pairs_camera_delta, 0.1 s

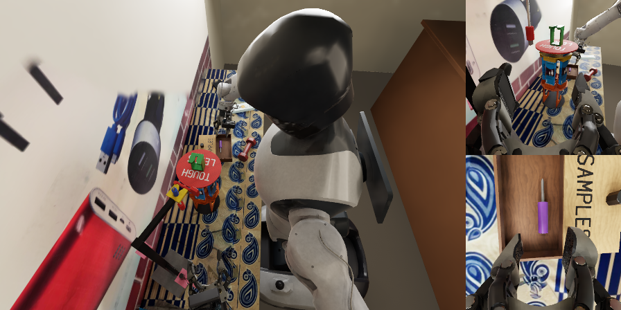R -64 -108 1294, -14 93 33, -98 -8 -18, 50. L -77 280 634, -29 -86 41, 96 -24 16, 68. Camera 1055, 0 -57 -82

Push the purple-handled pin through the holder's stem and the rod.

R: position x=-1 y=+11 z=+7 rotation rx=-0.5 ry=+0.4 rz=-0.4 grip=-11 | L: rotation rx=+0.1 ry=+0.0 rz=+0.0 grip=+1
